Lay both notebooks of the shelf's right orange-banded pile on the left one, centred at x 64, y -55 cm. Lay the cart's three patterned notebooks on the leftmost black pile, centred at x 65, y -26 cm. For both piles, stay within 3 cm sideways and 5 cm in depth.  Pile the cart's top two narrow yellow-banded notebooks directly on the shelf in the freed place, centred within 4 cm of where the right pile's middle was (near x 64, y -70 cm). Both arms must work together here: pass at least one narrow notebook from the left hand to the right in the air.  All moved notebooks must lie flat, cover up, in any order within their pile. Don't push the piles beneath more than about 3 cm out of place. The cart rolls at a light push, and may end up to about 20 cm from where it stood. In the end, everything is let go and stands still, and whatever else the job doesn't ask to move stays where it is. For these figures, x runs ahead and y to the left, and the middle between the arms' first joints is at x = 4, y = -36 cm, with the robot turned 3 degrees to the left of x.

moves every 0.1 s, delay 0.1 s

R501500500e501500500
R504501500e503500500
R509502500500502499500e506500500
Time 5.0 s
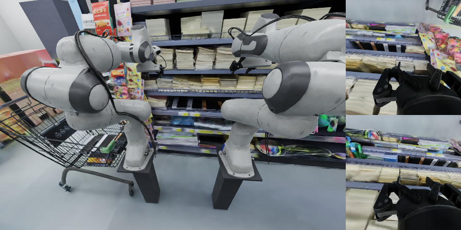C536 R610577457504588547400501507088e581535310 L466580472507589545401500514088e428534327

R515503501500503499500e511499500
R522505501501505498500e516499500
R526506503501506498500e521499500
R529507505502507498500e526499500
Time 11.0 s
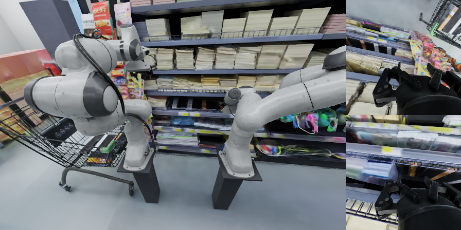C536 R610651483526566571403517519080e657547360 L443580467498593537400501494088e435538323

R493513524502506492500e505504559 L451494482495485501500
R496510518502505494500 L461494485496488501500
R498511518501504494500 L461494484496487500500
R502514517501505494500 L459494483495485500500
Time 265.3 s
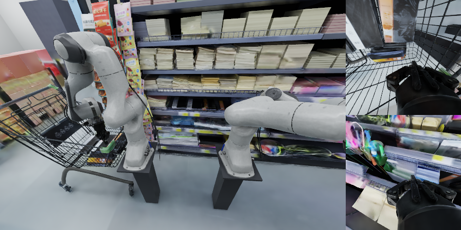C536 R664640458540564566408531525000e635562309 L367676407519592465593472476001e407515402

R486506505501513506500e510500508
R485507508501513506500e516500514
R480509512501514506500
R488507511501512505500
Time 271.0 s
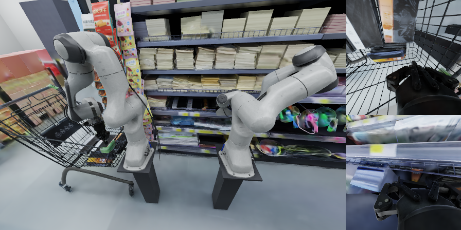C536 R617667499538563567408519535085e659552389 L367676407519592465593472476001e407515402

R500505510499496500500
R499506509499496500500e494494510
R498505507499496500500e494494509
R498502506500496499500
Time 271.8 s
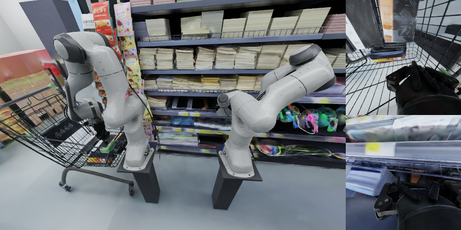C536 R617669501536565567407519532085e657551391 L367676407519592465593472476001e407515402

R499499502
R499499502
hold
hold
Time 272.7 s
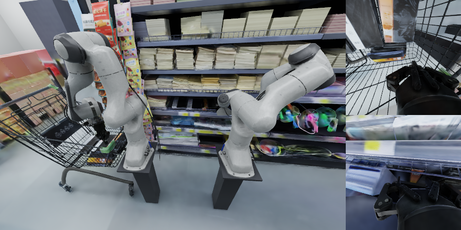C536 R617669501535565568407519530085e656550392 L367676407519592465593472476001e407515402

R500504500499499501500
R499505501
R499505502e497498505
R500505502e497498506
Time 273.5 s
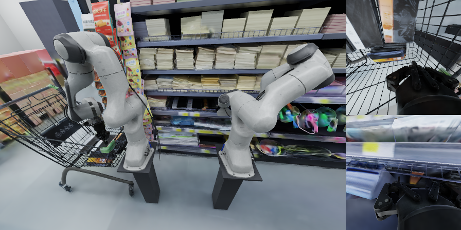C536 R617671501534566567406519529085e656550393 L367676407519592465593472476001e407515402

R502503500
R503504500e495496505
R503503500e495496505
R503503500
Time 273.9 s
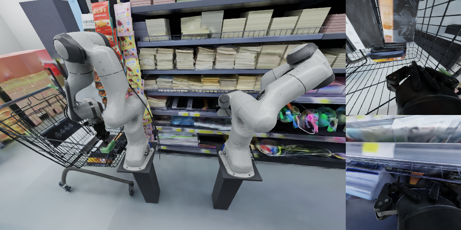C536 R617671501533566568406518529085e655549394 L367676407519592465593472476001e407515402

R502502501
R502502501
R502503500
R502503500
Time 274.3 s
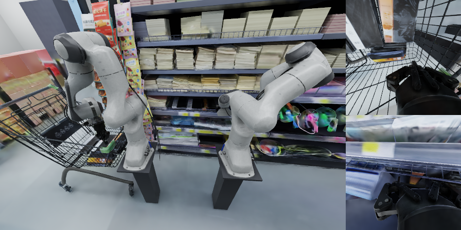C536 R617671502533565568406519529085e655548394 L367676407519592465593472476001e407515402

R502503499
R502503499
R501502500
hold
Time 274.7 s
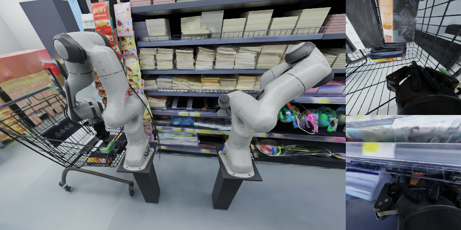C536 R617671502534566568406519529085e655548395 L367676407519592465593472476001e407515402

hold
R498500499
R498500499
R498500499
R499501499
R499501498
R500501498
R501502498
R502502498499500501500
R503502498
R503502498e498497499
R503502498e498497499
R503502498
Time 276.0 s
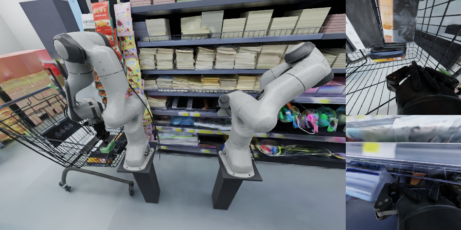C536 R618672502534566567406519529085e654548395 L367676407519592465593472476001e407515402

R503502498
R503502498
R503502498
R503502498
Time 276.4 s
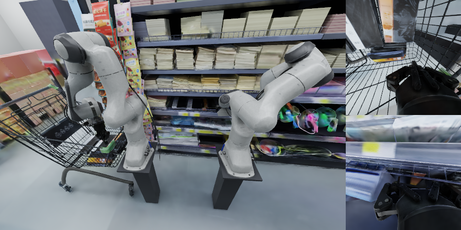C536 R618672502533566567406518528085e654548395 L367676407519592465593472476001e407515402

R503502498
R503502498
R503502498
R503502498
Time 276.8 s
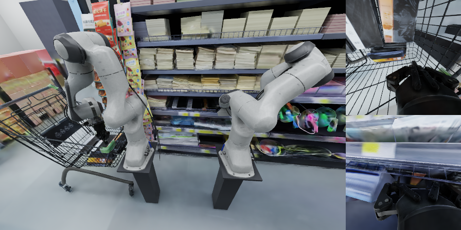C536 R618672502533566567406518528085e654548395 L367676407519592465593472476001e407515402

R503502498
R503502498
R504502498
R505501498
R506501498
R508501498
R508501498
R508501498
R508501497
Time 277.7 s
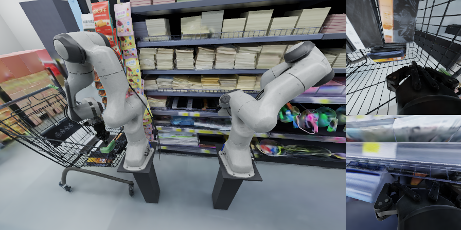C536 R619672502533566567406518529085e654547395 L367676407519592465593472476001e407515402

R508501497e497495499
R508501497e497494499
R509501496
R510500496
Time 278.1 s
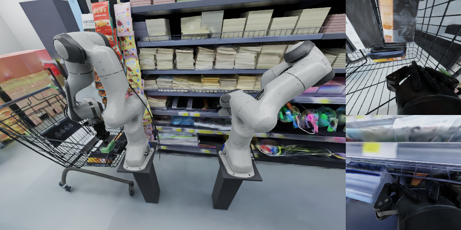C536 R619672502532567567406517528085e654547395 L367676407519592465593472476001e407515402

R511500496
R511500496
R511500496
R511500496
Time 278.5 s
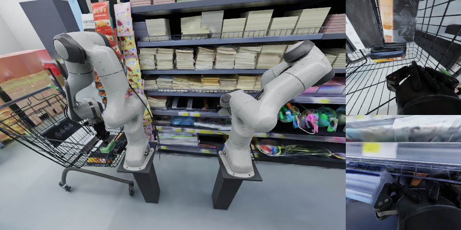C536 R619672502531567567405516528085e653547395 L367676407519592465593472476001e407515402

R511500496
R511500496
R511500496
R511500496
R511500496
R511500496
R511500496
R511500496
R511500496
R511500496
R512499495501502498500
R512498494501503498500
R512497493502504497500
R513496493502504497500
R512495492503505496500
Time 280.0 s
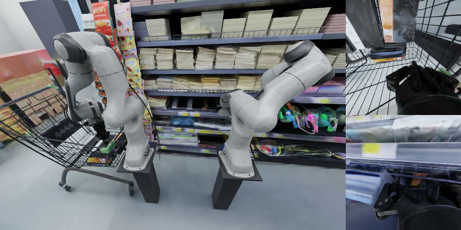C536 R619672502531567567406515529085e653547395 L367676407519592465593472476001e407515402

R512493491503505496500
R512492490504505495500e492488498
R512491490504505495500e491486498
R511489490505506494500
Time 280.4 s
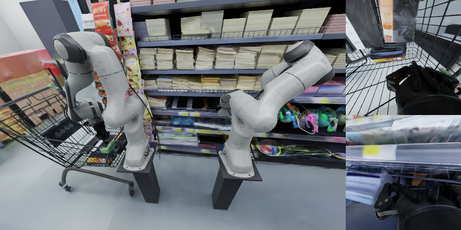C536 R619672501533567567406514532085e653546395 L367676407519592465593472476001e407515402

R511487490506506492500
R510486491507505492500
R510484492507505492500
R509483492507505492500e487483501
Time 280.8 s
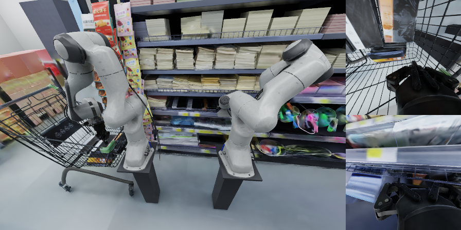C536 R619672499537564567408516535085e651544396 L367676407519592465593472476001e407515402

R509482493508505492500e485482502
R509481494508504492500
R509481494508503491500
R509481494507503491500
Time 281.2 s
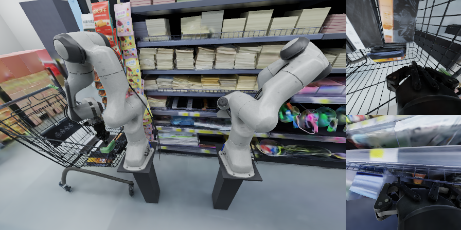C536 R619670498541560568409518538085e649542397 L367676407519592465593472476001e407515402

R509481494507503491500e482481504
R509481494507503491500e480480504
R509481494507503491500
R510481494507502491500
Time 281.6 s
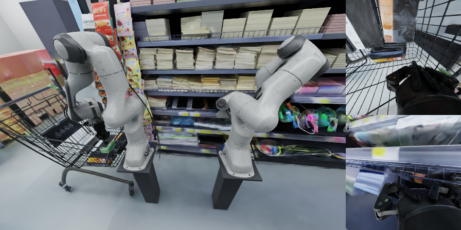C536 R619668497544556570411521540085e646540399 L367676407519592465593472476001e407515402

R510482493507503492500
R510483493507503492500e479482505
R510484492507503492500e478482506
R510485493506502492500
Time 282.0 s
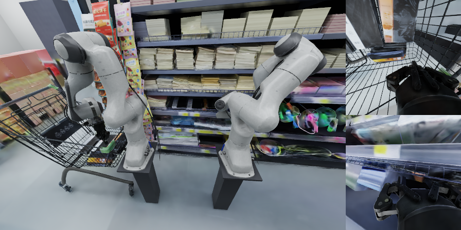C536 R619667497547552571412523541085e643537401 L367676407519592465593472476001e407515402

R510485494505502493500
R510487494504502495500
R510489494504503496500
R510490494503503496500
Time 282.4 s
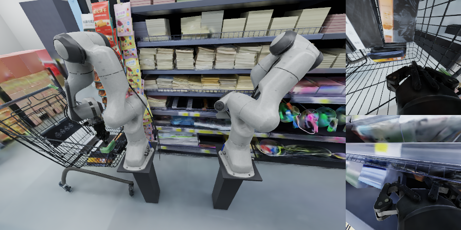C536 R620665496548550572412524542085e639535403 L367676407519592465593472476001e407515402

R509491494503503496500
R508491495503502496500
R506493496502502498500
R504495498
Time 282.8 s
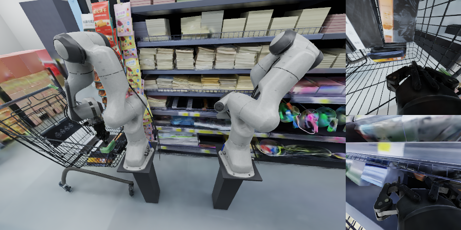C536 R621664495551547572414526544085e639534403 L367676407519592465593472476001e407515402

R502497499
R501499499
R501500499
hold
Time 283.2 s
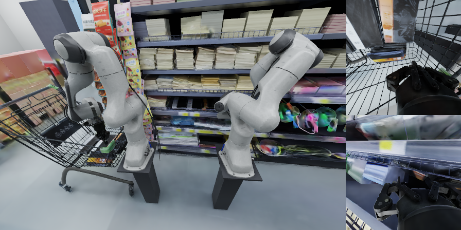C536 R622662495551546573414526544085e638533402 L367676407519592465593472476001e407515402

hold
R500502499
R500503500
R500503500
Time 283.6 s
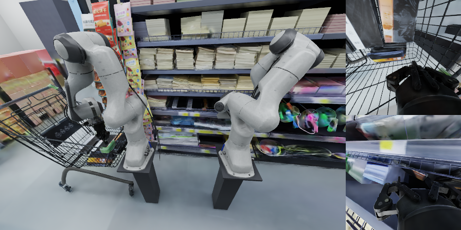C536 R622662495551546573414526544085e638533402 L367676407519592465593472476001e407515402

R500503500
R500503500
R500501500499500499500
R501500500500500498500
R502498500
R503497500501499496500e487493505
R504494500501499494500e483490507
R504492500501498492500
R504489500502498491500
R504487501502497490500
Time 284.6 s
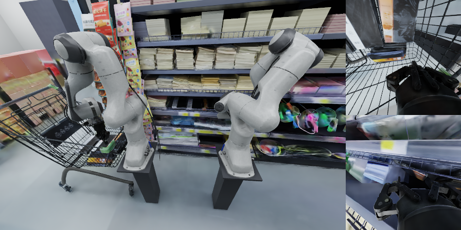C536 R622662494552544573415528544085e637532403 L367676407519592465593472476001e407515402

R504487502502497489500e471484510
R504487502502497489500e469484511
R504486502502497489500
R504485502502498489500
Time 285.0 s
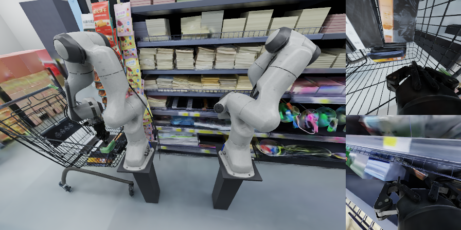C536 R623660494554540574416535542085e632530404 L367676407519592465593472476001e407515402

R504484503503498490500
R504485503503498490500
R504486503502497490500e473488508
R503487503502497490500e472489509
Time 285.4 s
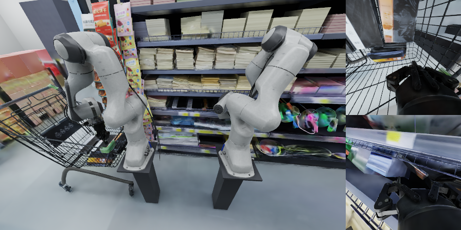C536 R623657494555536575418539542085e629528405 L367676407519592465593472476001e407515402

R503487503502497489500
R503487503502498490500
R502487502502498490500
R502488502502498490500e478493507
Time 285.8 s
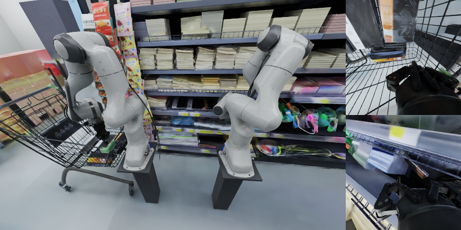C536 R623655494556531576420544541085e625527407 L367676407519592465593472476001e407515402

R501489502501498490500e478493508
R501490502501497490500
R501489502501497490494
R500489502501497490494
